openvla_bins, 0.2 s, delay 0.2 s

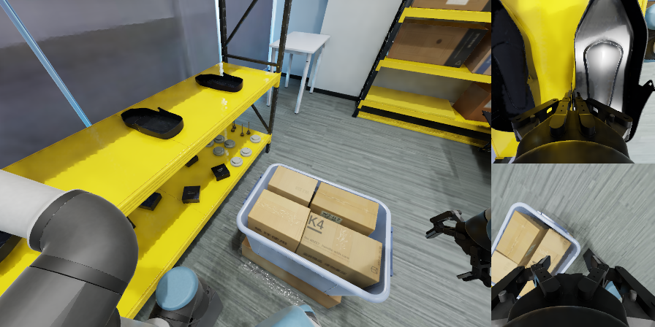R 485 222 454, -1 69 72, 11 72 -69, 85. L -699 223 362, 0 71 71, 86 37 -36, 5. Camera 487, 1 -70 -71

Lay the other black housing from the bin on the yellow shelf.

128 128 128 128 128 128 255 128 128 129 128 128 128 1
